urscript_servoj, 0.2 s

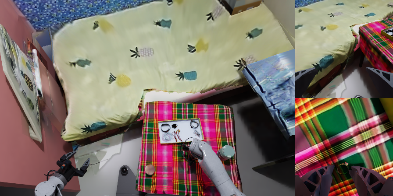R joints -83 -56 59 -97 -48 55 79, 320 -217 17, 0 -1 -100, 89 -45 1, 30. L joints 134 -72 -149 -120 -12 27 -68, 255 416 251, 75 -29 -59, -38 -93 -2, 79. Camera 74 46 1357, 44 3 -90, 4 -100 -1
servoj([-1.4467, -0.9831, 1.0375, -1.6966, -0.8451, 0.9545, 1.3867]) # right
rq_move(157) # right
servoj([2.3332, -1.2563, -2.6006, -2.0940, -0.2168, 0.4633, -1.1826]) # left
rq_move(0) # left

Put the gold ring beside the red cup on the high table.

servoj([-1.4494, -0.9910, 1.0406, -1.6838, -0.8418, 0.9450, 1.3743]) # right
rq_move(154) # right
